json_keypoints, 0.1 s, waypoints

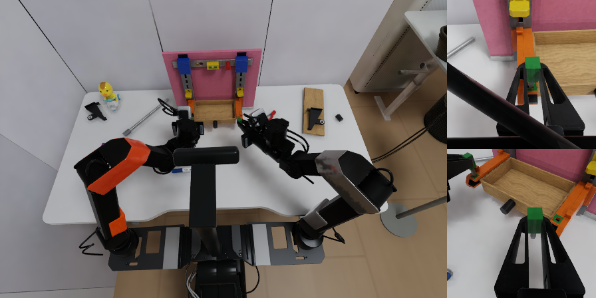R 318 -106 161, 80 54 -26, 56 -83 -1, 12. L 382 73 132, 96 -3 -26, -4 -100 -1, 12. Camera -147 -32 806, 49 -1 -87, -5 -100 -1
{"right": {"points": [221.5, -171.0, 191.3, 308.7, -92.8, 160.7, 326.6, -119.4, 160.4]}, "left": {"points": [266.1, 77.2, 163.7, 381.2, 57.3, 132.1, 382.4, 89.4, 132.5]}}

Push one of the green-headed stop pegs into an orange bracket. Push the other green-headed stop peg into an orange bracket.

{"right": {"points": [221.5, -171.0, 191.6, 311.8, -97.4, 161.3, 323.0, -113.9, 161.1]}, "left": {"points": [266.0, 76.8, 156.7, 381.4, 63.3, 125.1, 382.1, 83.3, 125.3]}}
